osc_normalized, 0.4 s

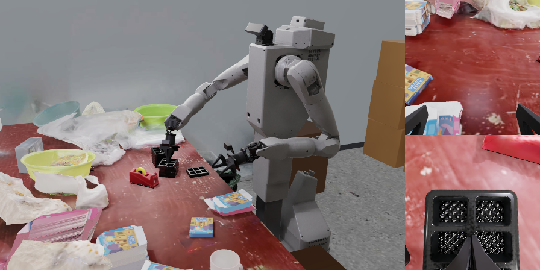R 587 -143 75, 25 43 -87, 87 -49 0, 2. L 444 243 168, 93 0 -36, 1 -100 1, 89. Camera 1049 1700 920, -32 -88 -34, -94 34 0

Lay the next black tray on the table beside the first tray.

[-0.116, -0.061, 0.303, 0.003, 0.013, 0.091, 1.00, 0.000, 0.000, 0.000, 0.000, 0.000, 0.000, -0.98]
